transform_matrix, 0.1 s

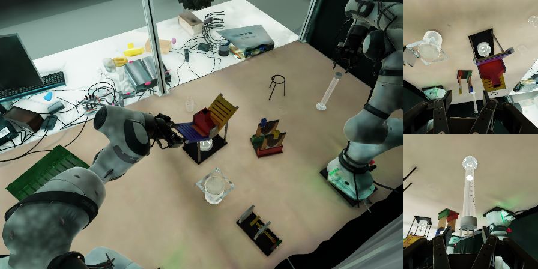R 399 -804 275, -37 62 -69, -86 -51 0, 62. L 370 164 372, 7 -70 -71, 99 -4 14, 63. Camera -189 381 1154, 52 -29 -80, -49 -87 0
right matrix: 0.358 -0.857 -0.370 0.399 -0.593 -0.515 0.619 -0.804 -0.722 -0.002 -0.692 0.275; gripper: 0.062
left matrix: 0.131 0.989 0.073 0.370 0.717 -0.044 -0.695 0.164 -0.684 0.143 -0.715 0.372; gripper: 0.063

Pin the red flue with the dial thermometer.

right matrix: 0.368 -0.856 -0.364 0.393 -0.607 -0.517 0.604 -0.800 -0.705 -0.001 -0.709 0.266
left matrix: 0.129 0.989 0.073 0.370 0.716 -0.042 -0.696 0.164 -0.686 0.142 -0.714 0.372; gripper: 0.062
